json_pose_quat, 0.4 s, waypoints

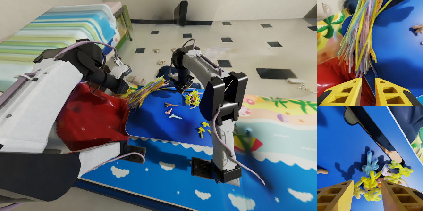R 417 -54 79, 0 -17 -99, 76 -64 11, 32. L 297 256 211, 38 -18 -91, -43 -90 0, 15. Camera 48 7 562, 43 15 -89, 17 -98 -8
{"right": {"position": [0.417, -0.054, 0.079], "rotation": [0.076, 0.905, 0.418, -0.036], "gripper": 0.032}, "left": {"position": [0.297, 0.256, 0.211], "rotation": [0.048, 0.952, -0.215, 0.211], "gripper": 0.015}}

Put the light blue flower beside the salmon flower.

{"right": {"position": [0.425, -0.067, 0.052], "rotation": [0.096, 0.902, 0.420, -0.031], "gripper": 0.033}, "left": {"rotation": [0.048, 0.952, -0.215, 0.212]}}
